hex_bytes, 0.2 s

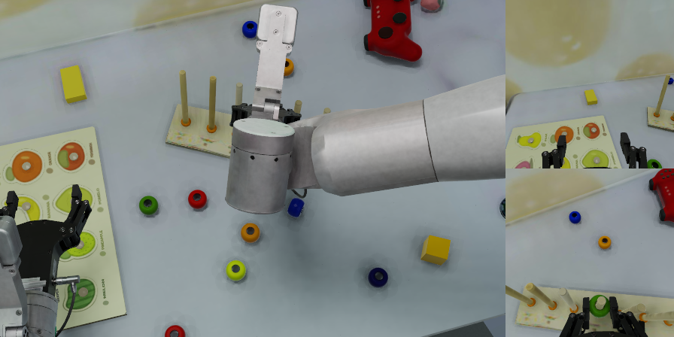R 19 748 420, 5 74 67, 99 4 -12, 25. L -255 718 278, -10 25 96, 99 0 10, 70. Camera 842, 0 91 41, 100 0 0

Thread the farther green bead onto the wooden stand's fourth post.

7C5802836800800800BE4800800800800800800000
